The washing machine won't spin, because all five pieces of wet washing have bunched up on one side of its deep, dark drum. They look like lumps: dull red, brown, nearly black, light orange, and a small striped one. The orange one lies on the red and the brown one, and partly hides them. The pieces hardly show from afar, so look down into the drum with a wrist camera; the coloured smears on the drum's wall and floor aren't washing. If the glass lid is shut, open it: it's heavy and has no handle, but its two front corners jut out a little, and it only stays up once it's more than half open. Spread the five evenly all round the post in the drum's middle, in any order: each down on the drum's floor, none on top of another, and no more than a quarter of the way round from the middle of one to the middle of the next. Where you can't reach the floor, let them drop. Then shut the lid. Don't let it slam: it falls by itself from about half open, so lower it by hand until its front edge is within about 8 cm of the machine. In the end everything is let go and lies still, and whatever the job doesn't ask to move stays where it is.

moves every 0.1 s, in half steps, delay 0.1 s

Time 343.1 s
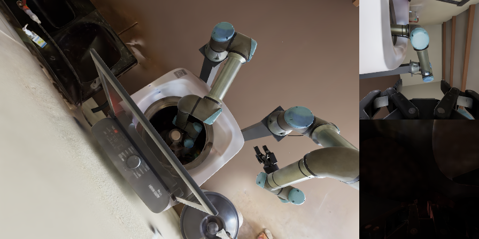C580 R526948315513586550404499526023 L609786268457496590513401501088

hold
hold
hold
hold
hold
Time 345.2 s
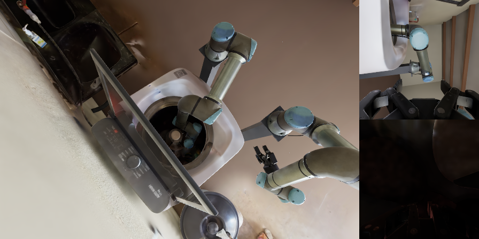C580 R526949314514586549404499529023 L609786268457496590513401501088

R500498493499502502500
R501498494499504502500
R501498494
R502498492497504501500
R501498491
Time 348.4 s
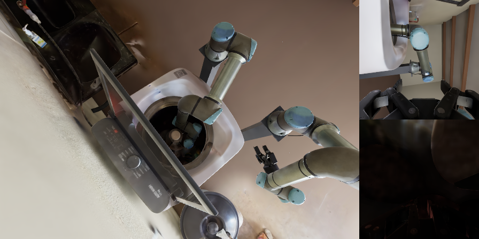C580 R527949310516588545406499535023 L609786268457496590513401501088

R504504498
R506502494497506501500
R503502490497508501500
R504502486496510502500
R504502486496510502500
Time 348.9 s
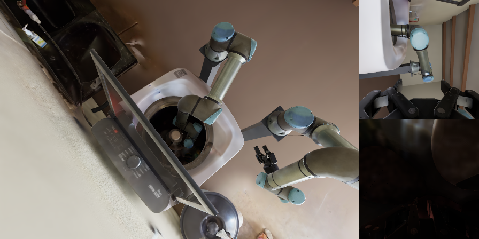C580 R528949309517589542408499539023 L609786268457496590513401501088

R504500486496510502500
R503500490497506501500
R501500491497504501500
R502500492497504501500
R503500490497506501500
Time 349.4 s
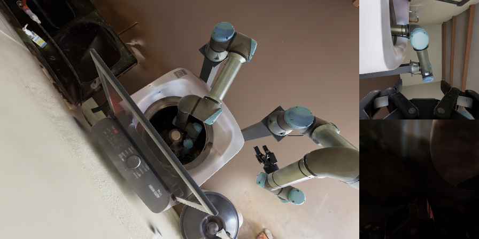C580 R529949307518590540410499544023 L609786268457496590513401501088

R503500490
R502500492497504501500
R501502491
R500502496497504501500
R500502496
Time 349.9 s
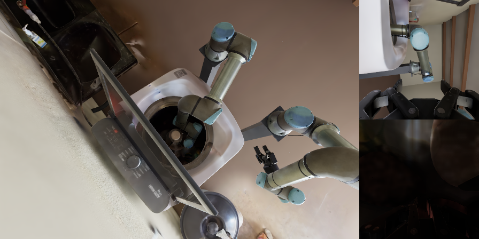C580 R529949305519591538412499547023 L609786268457496590513401501088

R504502498500504500500
R502502497500504500500
R503502495498504499500
R502502497497504501500
R502502497
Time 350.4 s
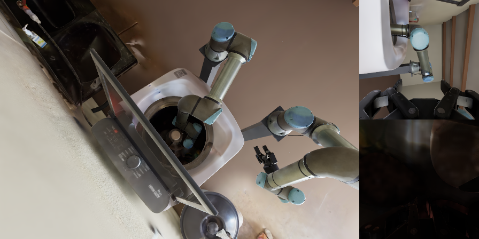C580 R530949304520591536413500549023 L609786268457496590513401501088

R502502497499504502500
R503500495
R503502495498504499500
R500502496
R499500497
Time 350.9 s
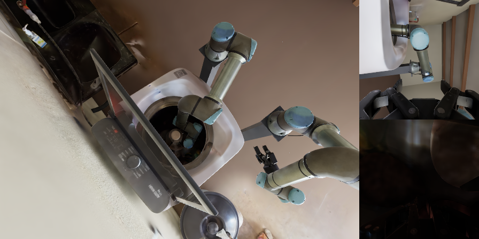C580 R530949303521591535414500551023 L609786268457496590513401501088

hold
hold
hold
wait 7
R500490500501504503500
R500478500502506504500
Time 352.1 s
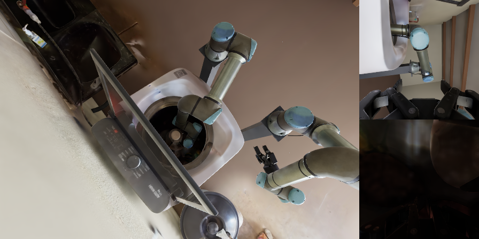C580 R530949303521592535414500552023 L609786268457496590513401501088

R500466500502508504500
R500466500502508504500
R500466500502508504500
R498466499502508504500
R500478500
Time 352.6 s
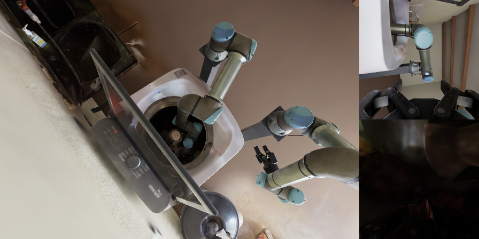C580 R530942303520591535418496558023 L609786268457496590513401501088

R508490491499514502540
R515500479497522501540
R519500476496524500540
R517498475496524500540
R518498478497524501538
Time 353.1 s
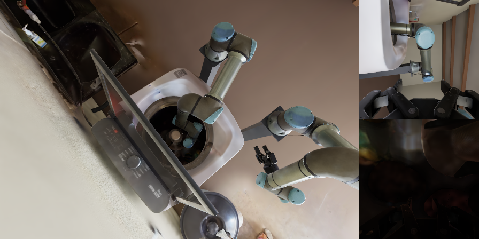C580 R532941299524592530426497568056 L609786268457496590513401501088

R518498478498524499525
R515498479498522499513
R513498478498520499500
R512498479498520499500
R512498484498516499500
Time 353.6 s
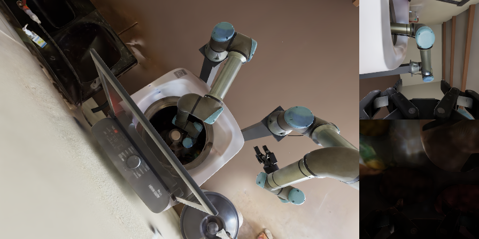C580 R536940294529593524440498580088 L609786268457496590513401501088

R513498487498516499500
R511498490500514500500
R509498489500514500500
R509498489501512498500
R509498489499510497500
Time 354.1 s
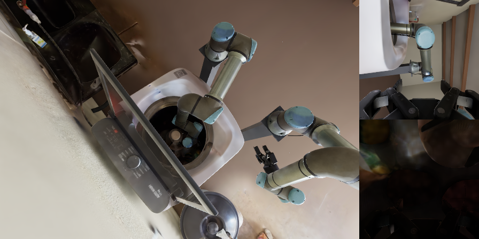C580 R538940291532593520450499587088 L609786268457496590513401501088

R508498491499508497500
R506500494498506499500
R505500496500506500500
R505500496500506500500
R506500497501506498500
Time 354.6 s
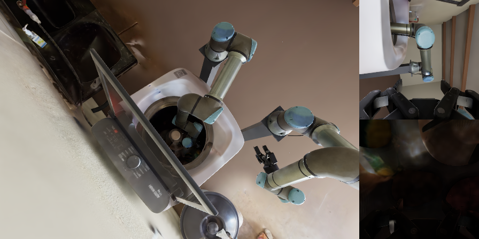C580 R539939289534592517455500589088 L609786268457496590513401501088

R508500495501506498500
R506500497500506500500
R504500498
R505500499500504500500
R505500496501504498500
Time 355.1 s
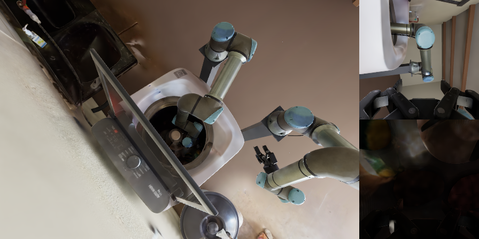C580 R540939288535592515459501591088 L609786268457496590513401501088

R506498494501506498500
R505500496
R505500499500504500500
R505500499500504500500
R506500497500506500500
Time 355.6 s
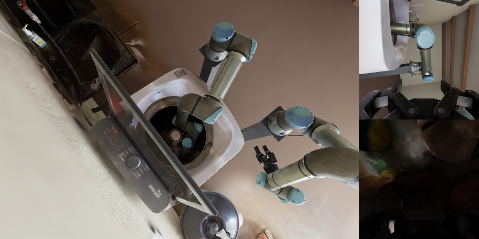C580 R540939287536592514463501593088 L609786268457496590513401501088

R505500496
R504500498501504498500
hold
hold
hold
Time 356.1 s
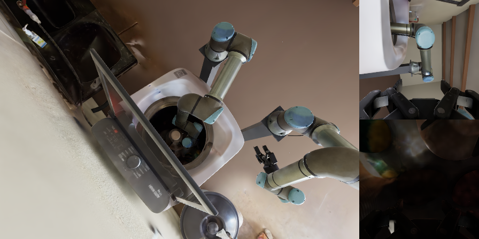C580 R541938286538592513466501594088 L609786268457496590513401501088

hold
R502514501
R502526501
R502534501
R502532501
R502532501499498502500
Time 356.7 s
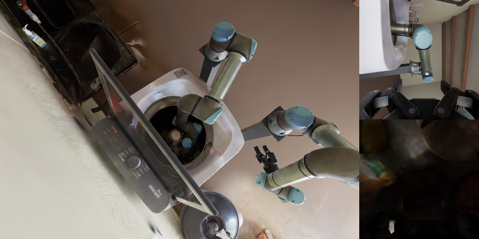C580 R541943286538592513466501594088 L609786268457496590513401501088

R502534501
R502522501
R500516500
R502512501
R502514501
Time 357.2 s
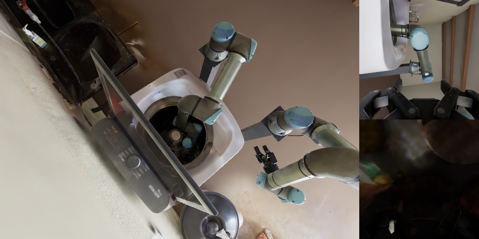C580 R541948286537592513465501594088 L609786268457496590513401501088

R501512503
R501508503
R501506503
R502504501500500500460
R500502500500500500460
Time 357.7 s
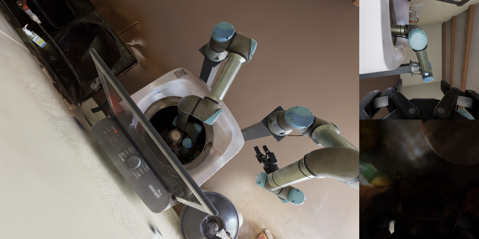C580 R541950286537592513465501594087 L609786268457496590513401501088

R500502500500500500460
R500500500500500500460
R500500500500500500460
R502500501500500500460
R501500503500500500460
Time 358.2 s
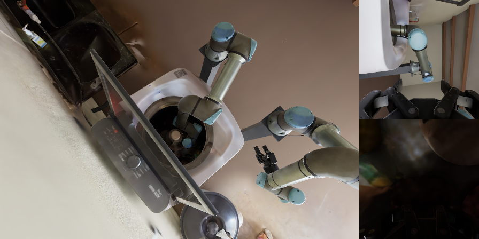C580 R541950286537592513465501594043 L609786268457496590513401501088

R501500503500500500460
R502500501500500500460
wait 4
R500488500
R500476500
R498466499
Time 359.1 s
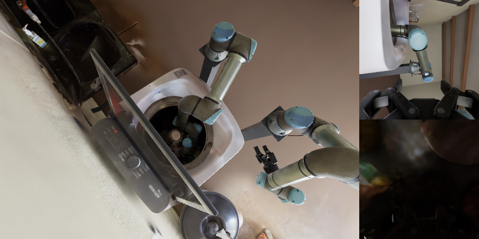C580 R542949286537592513465501594042 L609786268457496590513401501088

R498466496
R498466496500500500460
R500500500500500500464
R500500500500500500464
R500504500500500500464
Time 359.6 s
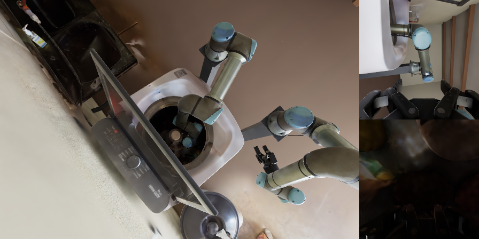C580 R542945287537592513465501594036 L609786268457496590513401501088

R500492500
R498498496
R498498496
R498498496
R498498496
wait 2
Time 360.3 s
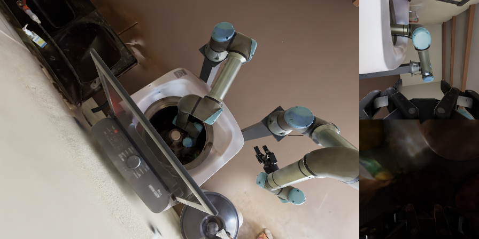C580 R542944287537592513465500594036 L609786268457496590513401501088

hold
hold
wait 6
R500488500500500500540
R500476500500500500540
R500468500500500500540
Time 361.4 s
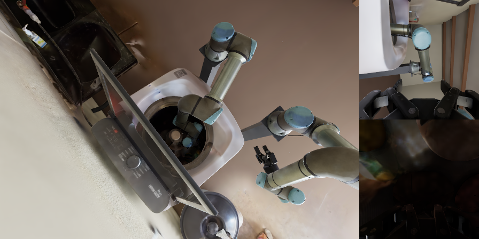C580 R542943287537592513465501594041 L609786268457496590513401501088

R502468501501500498540
R501468503501500498530
R501468503501500498517
R501468503500500500505
R500470500
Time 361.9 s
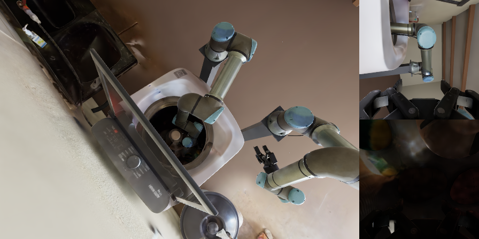C580 R542936287538592514465500594087 L609786268457496590513401501088

R502482501
R502494501
hold
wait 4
R493502491495494501500
R473500463477480507500
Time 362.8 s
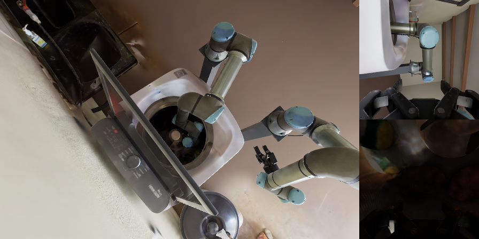C580 R542932286537592513465501594087 L609786268457496590513401501088

R449498426457460519500
R431490404443444527500
R427480399441440533500
R438474412450446531500
R456480441465464524500
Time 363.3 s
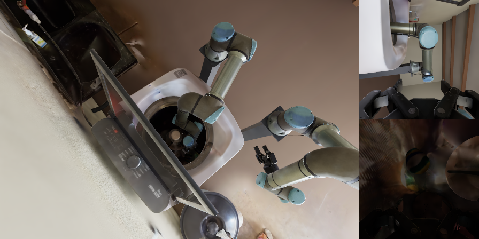C580 R529930268520597488433522571087 L609786268457496590513401501088

R480492474484482511500
R493500496496496502500
R500502504
hold
hold
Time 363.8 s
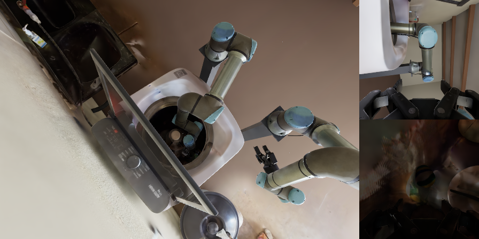C580 R525928263515597480423524560087 L609786268457496590513401501088

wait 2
R487510483491492507500
R462526445476476521500
R444536418461460535500
R451530429465464533500
R475514467482480519500
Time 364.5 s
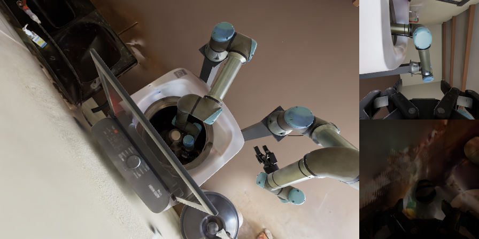C580 R518932253506594466412521543087 L609786268457496590513401501088

R493504491497496505500
hold
hold
hold
hold
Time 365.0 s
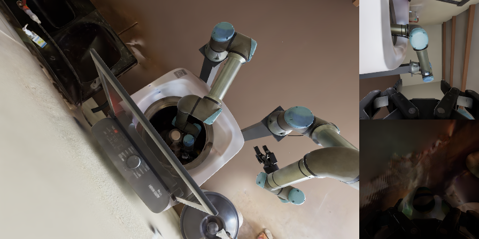C580 R516933250503592462409518537087 L609786268457496590513401501088

R500508500
R500516500
R500524500
R501524503
R501522503
R502520504
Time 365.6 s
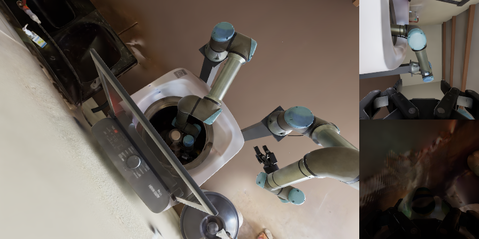C580 R516937250503592462409518537087 L609786268457496590513401501088

R501520503
R502518504
R502516504
R502514504
R501514503
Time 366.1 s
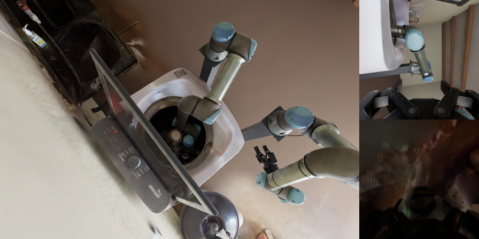C580 R516939250503592462409518537087 L609786268457496590513401501088

R501512503
R501512503
R502510504
R502510504
R502508504
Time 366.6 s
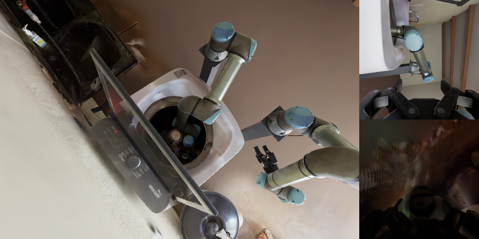C580 R516941250503592462409518537087 L609786268457496590513401501088

R501510503
R501510503
R502510504
R502508504
R502508504
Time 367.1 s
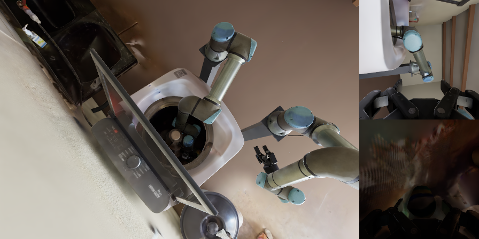C580 R516943250503592462409518537087 L609786268457496590513401501088

R501508503
R502508504
R502508504
R502508504
R501508503
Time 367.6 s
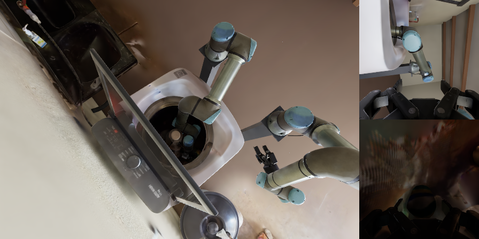C580 R516944250503592462409518537087 L609786268457496590513401501088

R501506503
R501506503500500500460
R502504504500500500460
R502504504500500500460
R501502503500500500460
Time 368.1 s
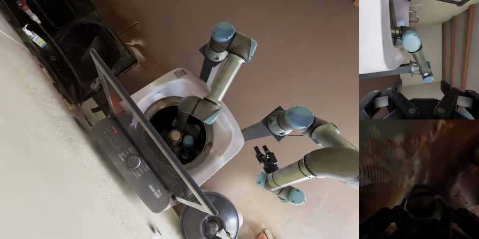C580 R516944250503592462409518537057 L609786268457496590513401501088

R501502503501500498460
R501502503501500498460
R502502501501500498460
hold
hold
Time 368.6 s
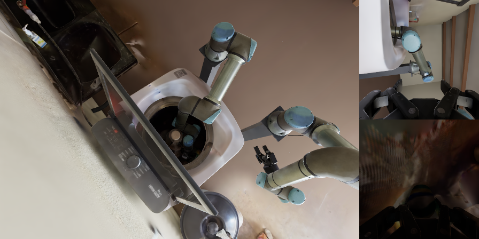C580 R516945250503592462409519537057 L609786268457496590513401501088

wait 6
R500496500
R500492500
R507492511503496499490
R512492519506490497490
R518494525509488496460
R516494521509490496460
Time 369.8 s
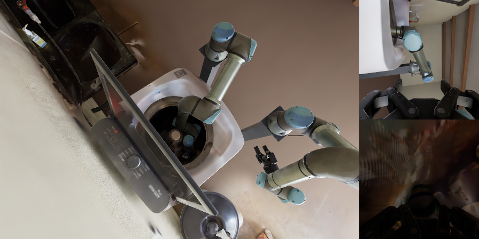C580 R518944253506593465408519534053 L609786268457496590513401501088

R515496523508490498460
R516496524509488496460
R518496525509488496490
R514494520509490496490
R507498509505494499490
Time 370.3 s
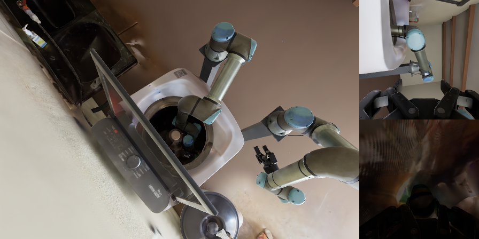C580 R523944259512596473406520527052 L609786268457496590513401501088

R502502501
R498504496499500502529
R499504502500500500529
R499502502500500500529
R499500502500500500521
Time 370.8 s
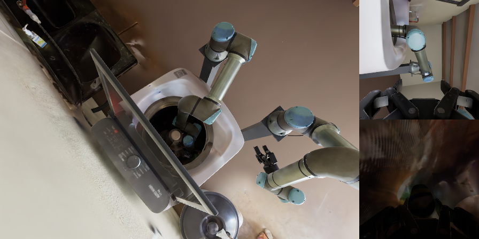C580 R523944259513596474406520526066 L609786268457496590513401501088

R498500499499500502508
R497500501
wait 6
R500506500
R503512499
R503518499
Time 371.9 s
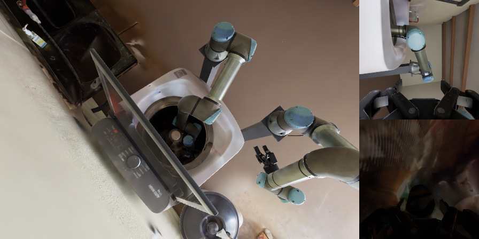C580 R523945259512596474405519526080 L609786268457496590513401501088

R504520500
R504520500
R504520500
R504512500501500498460
R504506500501500498460
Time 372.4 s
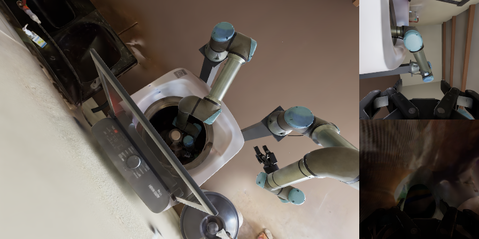C580 R523948259512596474405519526079 L609786268457496590513401501088

R503500499500500500460
R501498498500500500460
R500500500500500500460
R502500501501500498460
R501500498500500500460
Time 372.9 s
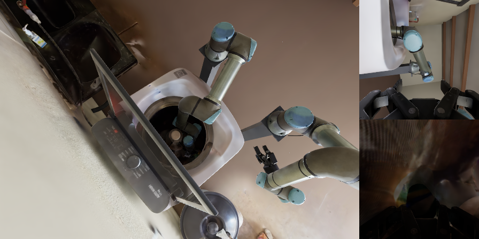C580 R524949259512596474405519526052 L609786268457496590513401501088

R501500498500500500460
hold
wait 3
R500488500
R500476500
R500466500
